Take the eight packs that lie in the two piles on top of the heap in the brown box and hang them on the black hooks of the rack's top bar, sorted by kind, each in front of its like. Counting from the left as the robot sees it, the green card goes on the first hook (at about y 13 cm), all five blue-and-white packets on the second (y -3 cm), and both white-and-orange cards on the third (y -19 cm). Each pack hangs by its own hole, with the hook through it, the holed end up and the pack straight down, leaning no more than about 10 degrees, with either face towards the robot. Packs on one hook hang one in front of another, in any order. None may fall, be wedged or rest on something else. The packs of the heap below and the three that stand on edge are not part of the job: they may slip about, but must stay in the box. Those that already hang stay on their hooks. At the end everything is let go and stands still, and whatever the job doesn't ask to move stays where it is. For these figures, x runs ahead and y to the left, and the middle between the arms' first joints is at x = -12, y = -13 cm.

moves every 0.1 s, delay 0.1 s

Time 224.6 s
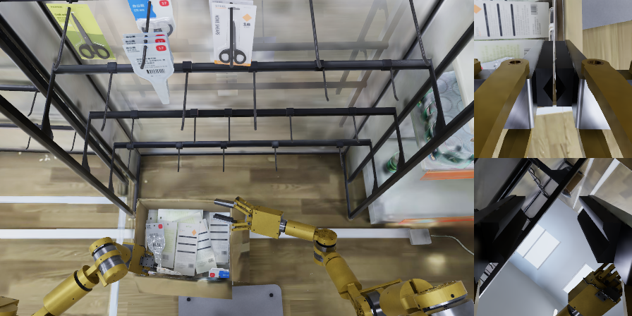C570 R478848336406521528492565424044e587791256 L429870292517599496485498401002e369790247

R483497495504498500500e490497502
R493499497e496499502
R498499500
hold
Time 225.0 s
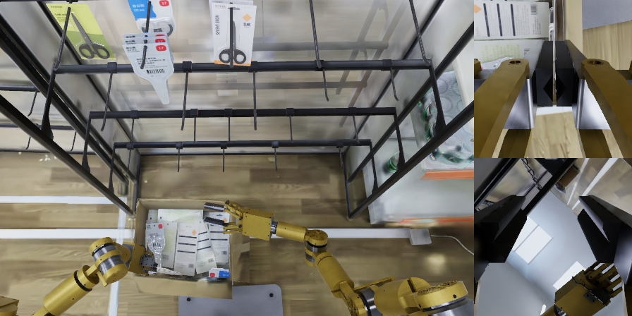C570 R474847334406520527494568427044e584790257 L429870292517599496485498401002e369790247

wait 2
L500478504
L499456509
L504447517
L507447520502499498499
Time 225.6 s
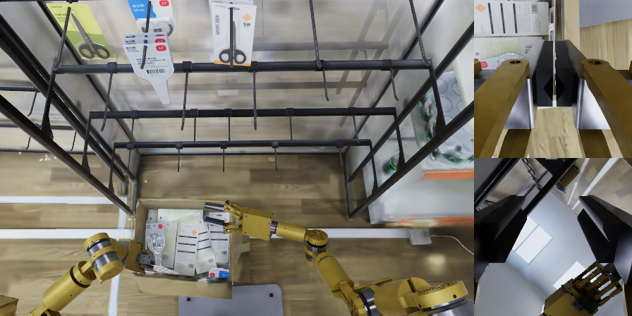C570 R474847334406520527494568427044e584790257 L428853295516599495486497401002e373790255

L515456531504497497499
L522466540506495496499
L518480531505496497499
L511492519503498498499
